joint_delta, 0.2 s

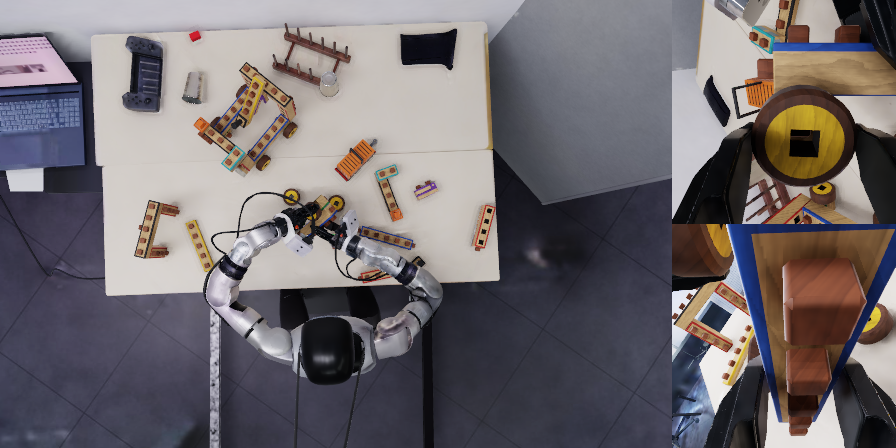R joints -39 -42 40 -18 97 17 -9, 306 22 133, 54 82 -21, 52 -52 -68, 31. L joints -81 61 -49 3 -5 -19 -62, 334 33 214, 30 -66 -68, -37 58 -73, 51. Camera 240 -24 1505, 5 -1 -100, -9 -100 0

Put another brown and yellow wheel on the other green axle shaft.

R500500500500500500500469 L501494498506500498502459
